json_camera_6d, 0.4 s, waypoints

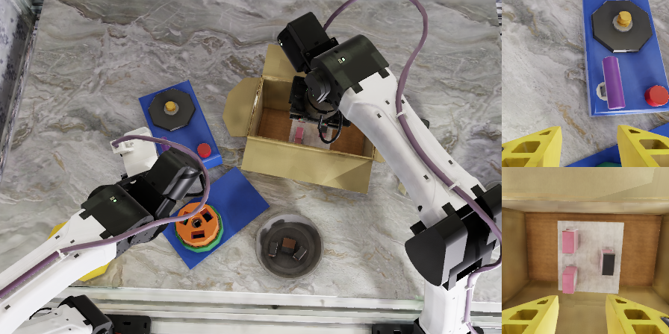R 113 -94 823, 2 10 99, 98 20 -4, 32. L -173 8 844, -15 -34 93, 94 -35 3, 36. Camera 935, -2 -35 -94
{"right": {"position": [0.113, -0.094, 0.823], "rotation": [0.200, -0.975, 0.094, 0.980, 0.197, -0.035], "gripper": 0.032}, "left": {"position": [-0.173, 0.008, 0.844], "rotation": [-0.314, -0.873, -0.374, 0.937, -0.348, 0.025], "gripper": 0.036}}

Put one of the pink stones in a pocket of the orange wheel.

{"right": {"position": [0.115, -0.085, 0.849], "rotation": [0.201, -0.971, 0.133, 0.978, 0.191, -0.085], "gripper": 0.031}, "left": {"position": [-0.173, 0.008, 0.844], "rotation": [-0.317, -0.871, -0.375, 0.936, -0.350, 0.023], "gripper": 0.038}}
